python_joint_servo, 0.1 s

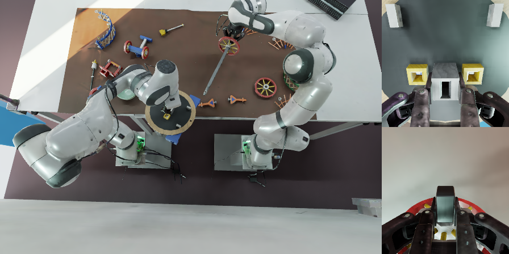R joints -23 30 47 -94 -17 106 52, 589 -207 116, -18 5 -98, -40 -92 2, 23. L joints -36 -45 -27 -153 -22 103 72, 129 129 175, -10 5 -99, -90 42 12, 33. Camera -219 11 1142, 25 1 -97, 3 -100 0
right.servo_j([-0.406, 0.531, 0.825, -1.638, -0.292, 1.849, 0.912])
right.gripper.move(0.023)
left.servo_j([-0.622, -0.794, -0.467, -2.667, -0.390, 1.803, 1.253])
left.gripper.move(0.033)

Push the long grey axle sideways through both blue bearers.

right.servo_j([-0.328, 0.648, 0.774, -1.535, -0.330, 1.826, 0.946])
right.gripper.move(0.000)
left.gripper.move(0.000)
